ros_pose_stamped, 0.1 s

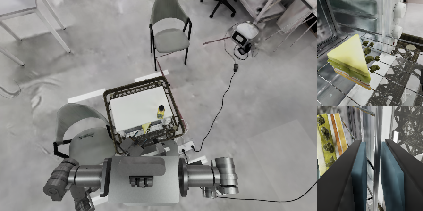R 224 -41 123, 82 44 -37, -36 -12 -93, 9. L 237 64 227, 77 -57 -28, -62 -78 -9, 82. Camera 59 -47 1412, 34 -1 -94, 0 -100 2
right_pose: {position: {x: 0.2241, y: -0.0407, z: 0.1233}, orientation: {x: -0.697, y: 0.446, z: -0.271, w: 0.492}}
right_gripper: {position: 0.0092}
left_pose: {position: {x: 0.2373, y: 0.0642, z: 0.2268}, orientation: {x: 0.747, y: -0.287, z: 0.577, w: 0.161}}
left_gripper: {position: 0.0820}

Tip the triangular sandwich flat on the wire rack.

right_pose: {position: {x: 0.2243, y: -0.0406, z: 0.1235}, orientation: {x: -0.697, y: 0.445, z: -0.271, w: 0.492}}
right_gripper: {position: 0.0000}
left_pose: {position: {x: 0.2356, y: 0.0656, z: 0.2271}, orientation: {x: 0.749, y: -0.284, z: 0.576, w: 0.166}}
